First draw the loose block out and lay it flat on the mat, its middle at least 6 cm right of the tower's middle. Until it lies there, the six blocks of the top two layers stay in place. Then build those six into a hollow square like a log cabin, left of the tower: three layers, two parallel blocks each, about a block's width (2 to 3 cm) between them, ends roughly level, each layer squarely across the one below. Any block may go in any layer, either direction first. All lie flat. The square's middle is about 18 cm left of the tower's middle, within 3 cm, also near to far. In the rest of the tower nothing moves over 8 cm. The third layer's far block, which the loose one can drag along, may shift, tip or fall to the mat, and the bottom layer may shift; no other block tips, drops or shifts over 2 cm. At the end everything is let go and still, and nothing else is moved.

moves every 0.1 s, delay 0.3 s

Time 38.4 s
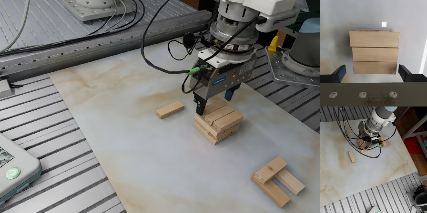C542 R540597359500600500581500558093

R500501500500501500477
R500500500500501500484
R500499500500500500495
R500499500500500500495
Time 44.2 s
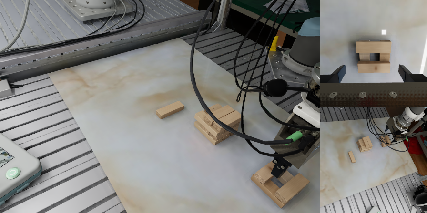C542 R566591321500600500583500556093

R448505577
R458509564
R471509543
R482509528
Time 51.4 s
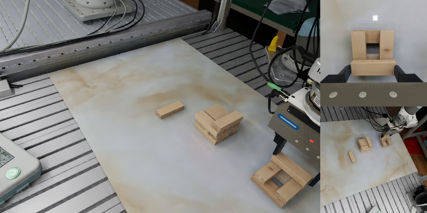C542 R574601320500600500556500417074

hold
hold
hold
R500497500
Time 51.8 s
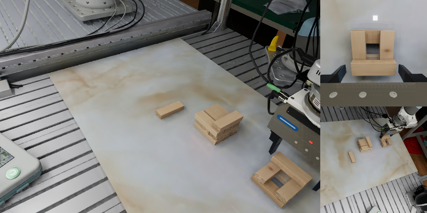C542 R574601320500600500556500417093

R500494500
R500485500
R499477500
R493468506499485500500
R487463513499469500500
R477467524499454500500
R469473532499444500500
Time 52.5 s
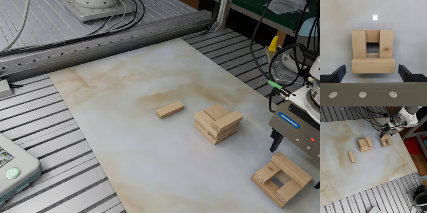C542 R574598320501600501557500418093

R463481539500438500500
R460488543500436500500
R458493545500434500500
R457497547500434500500
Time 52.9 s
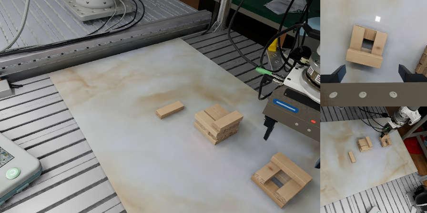C542 R569591326501600500584499445093

R457500548500433500500
R457503548500433500500
R462506542500440500500
R467509537499448501500
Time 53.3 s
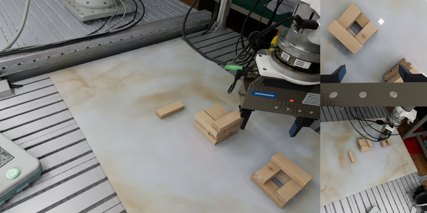C542 R559589337501600500600499497093

R476509526499462501500
R484508517499473501500
R491506510500484500500
R495503505500491500500
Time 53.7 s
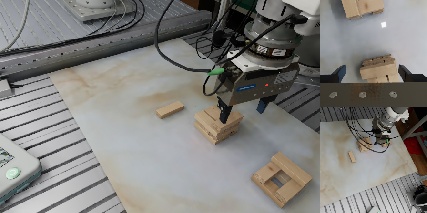C542 R550591347501600500589499545093

R498502502500496500500
R499501501
hold
hold
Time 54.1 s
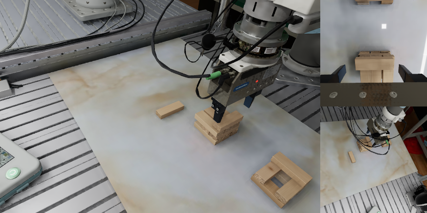C542 R548592349500600500583500556093

hold
R500504501
R500509501
R500514501
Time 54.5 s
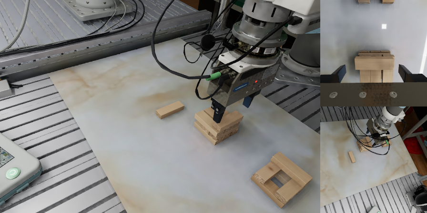C542 R548592349500600500582500557093

R500518500
R500516500
R500513500
R500508500
R500505500
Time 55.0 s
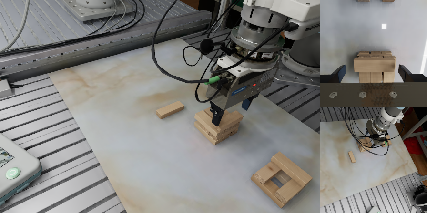C542 R548596349500600500582500557093

R500502500
hold
R500500500500500500477
R500500500500500500477
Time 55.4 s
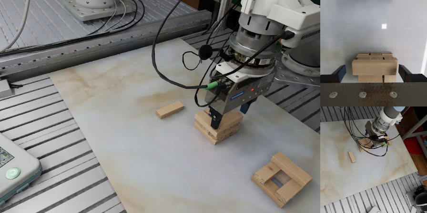C542 R548598349500600500582500557093

R500500500500500500484
R500500500500500500495
R500500500500500500495
R500500500500500500495
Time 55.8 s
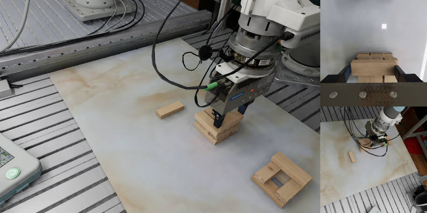C542 R548598349500600500582500557075

R500497500500500500505
R500494500
R500485500
R500477500
R504470489500515500500
R509466479500530500500
R516471464500546500500
R522477454500556500500
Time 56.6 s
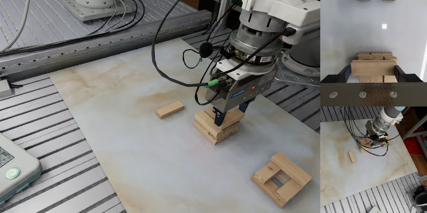C542 R548595349501600500583499556075

R525485446500562500500
R528492442500565500500
R529497440500566500500
R530501439500567500500
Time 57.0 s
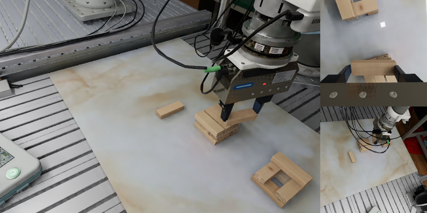C542 R551588341501600500598499521075

R529508440500567500500
R528515441500567500500
R523521451500560500500
R518526462500552500500
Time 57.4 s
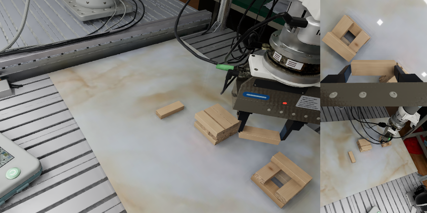C542 R557588328501600500596500473074

R512523475500538500500
R507518485500526500500
R504512492500516500500
R502507496500509500500
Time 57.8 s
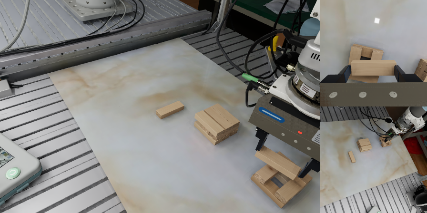C542 R563593316500600500567500426075

R501504498500504500500
R501502499
hold
hold
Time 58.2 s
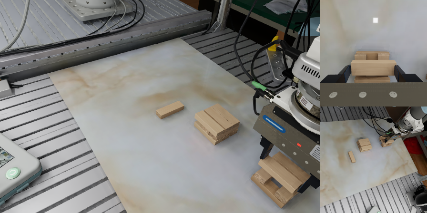C542 R564596314500600500557500418075

hold
hold
R500503499
R500507499
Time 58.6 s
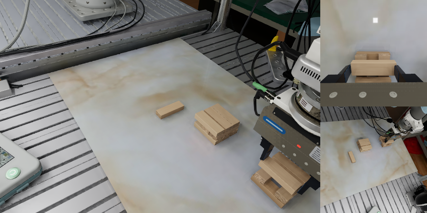C542 R564596314500600500556500417075

R499512499
R499516499
R500514500
R500512500
R500508500
R500505500
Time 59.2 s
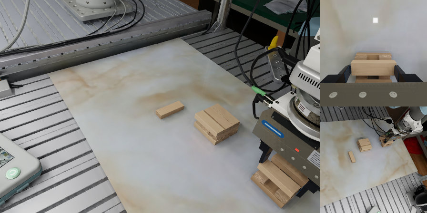C542 R564599313500600500557500417075

R500502500500500500519
R500501500500500500519
R500500500500500500515
hold
